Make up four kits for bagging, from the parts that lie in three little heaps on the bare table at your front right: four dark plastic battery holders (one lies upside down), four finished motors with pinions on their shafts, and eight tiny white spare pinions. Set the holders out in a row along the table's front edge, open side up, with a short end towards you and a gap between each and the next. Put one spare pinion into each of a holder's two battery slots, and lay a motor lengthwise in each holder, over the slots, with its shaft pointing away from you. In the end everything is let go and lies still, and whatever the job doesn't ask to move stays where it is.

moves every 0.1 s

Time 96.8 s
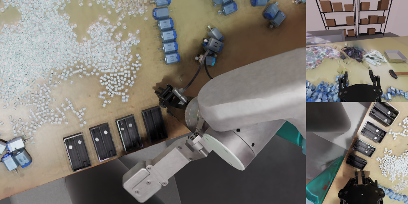C608 R558670233500600500427500569012e604545258 L449613297485526595599501515070e468638169

R510499504500489500500e518505499
R508500500499492500500
R507500500500490500500
R508500502500489500500e510501499
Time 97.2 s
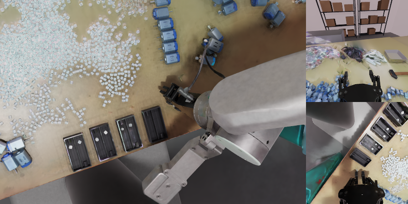C608 R561670235500600501418500557012e607544258 L449613297485526595599501515070e468638169

R506500501500492500500e516508499
R504502499499492500500
R503503498499488500500
R503502500500492500500e506504500
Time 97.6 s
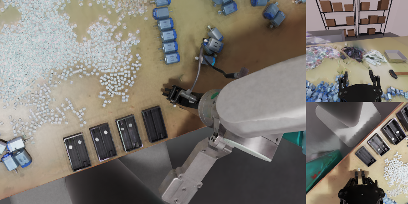C608 R563671235500600500411500545012e610545258 L449613297485526595599501515070e468638169

R502500502e509506500
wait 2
R499500498
R499500498
hold
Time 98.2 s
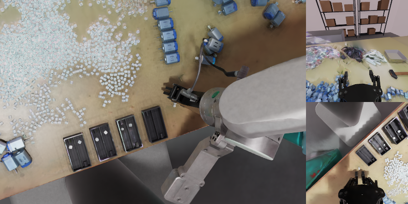C608 R563671235500600500410500544012e612546258 L449613297485526595599501515070e468638169

hold
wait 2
R500506500500496500500
R500512500500492500500
R501514500500494499500e504519504
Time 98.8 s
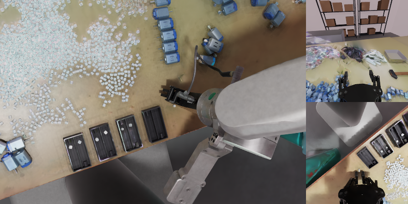C608 R563673235500600501407500538012e611548258 L449613297485526595599501515070e468638169

R501511500e512523503
R500508498
R500505500
R500502502500501500488e512512499
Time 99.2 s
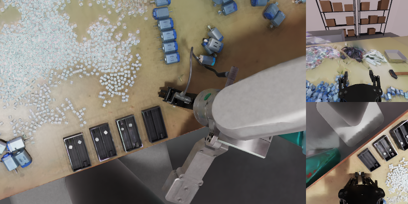C608 R563676235500600500407500537008e614553259 L449613297485526595599501515070e468638169

R500502502500501500488e516515498
R500495499499502500495
R500488500
R498488500501509501500e518507495
